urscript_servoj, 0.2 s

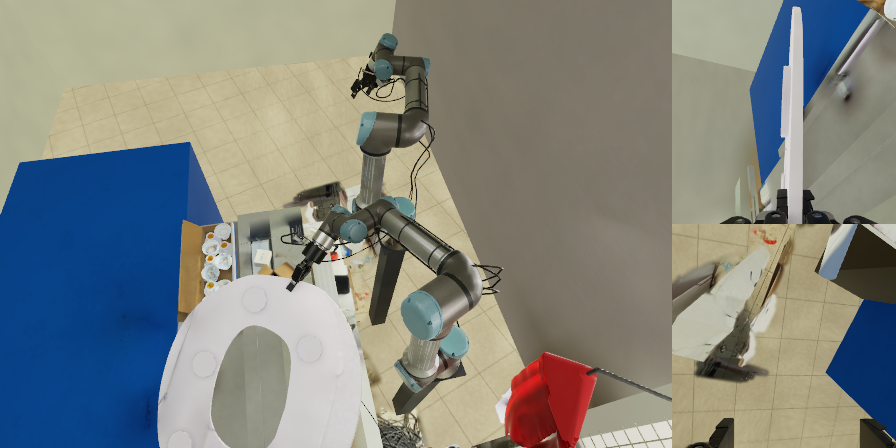R joints -19 -83 85 -95 -70 -40, 37 -881 337, 32 -15 -94, 89 40 24, 87. L joints 22 -83 100 -70 -29 131, 501 18 314, 70 60 -39, -19 -37 -91, 10. Camera 471 607 1543, -12 -55 -83, -98 21 0
servoj([-0.3268, -1.4430, 1.4758, -1.6515, -1.2138, -0.6984]) # right
rq_move(1) # right
servoj([0.3821, -1.4452, 1.7483, -1.2300, -0.5071, 2.2787]) # left
rq_move(226) # left

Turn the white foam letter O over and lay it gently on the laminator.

servoj([0.3631, -1.5071, 1.8373, -1.2640, -0.4968, 2.2811]) # left
rq_move(255) # left
